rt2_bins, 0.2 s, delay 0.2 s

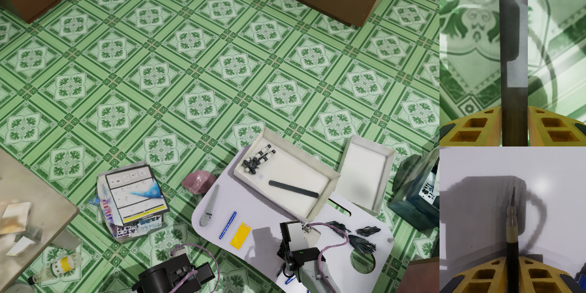R 314 -231 273, 24 -13 -96, -46 -89 0, 8. L 203 130 62, 27 18 -95, 47 -88 -3, 19. Camera 159 -15 1321, 42 7 -91, 17 -99 0

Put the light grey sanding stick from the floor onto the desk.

0 128 128 128 128 128 128 241 128 128 127 128 127 128 210
